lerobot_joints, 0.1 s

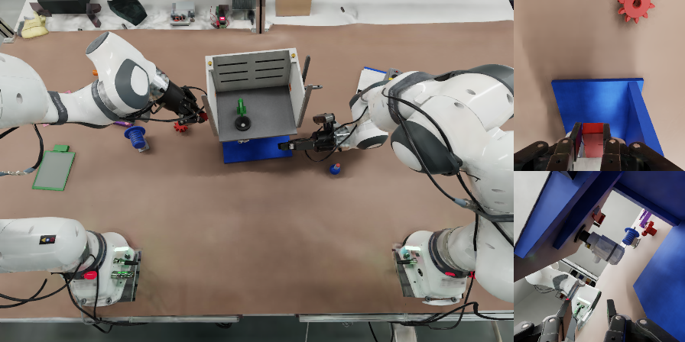R joints 53 45 -26 -130 119 74 -107, 347 -64 104, -17 98 6, 52 14 -84, 40. L joints 2 -3 -34 -142 -45 147 -90, 423 211 183, 5 -48 -88, 99 11 0, 24. Camera -51 23 935, 35 0 -94, 0 -100 -1
{"right_j1.pos": 53.2, "right_j2.pos": 44.7, "right_j3.pos": -26.5, "right_j4.pos": -129.5, "right_j5.pos": 118.9, "right_j6.pos": 73.7, "right_j7.pos": -107.0, "right_grip.pos": 46, "left_j1.pos": 2.4, "left_j2.pos": -2.9, "left_j3.pos": -34.3, "left_j4.pos": -142.1, "left_j5.pos": -44.9, "left_j6.pos": 146.8, "left_j7.pos": -89.8, "left_grip.pos": 27}

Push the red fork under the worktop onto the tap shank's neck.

{"right_j1.pos": 53.2, "right_j2.pos": 44.7, "right_j3.pos": -26.5, "right_j4.pos": -129.5, "right_j5.pos": 118.9, "right_j6.pos": 73.7, "right_j7.pos": -107.0, "right_grip.pos": 46, "left_j1.pos": 2.1, "left_j2.pos": -2.0, "left_j3.pos": -34.4, "left_j4.pos": -141.6, "left_j5.pos": -45.1, "left_j6.pos": 147.6, "left_j7.pos": -89.7, "left_grip.pos": 0}
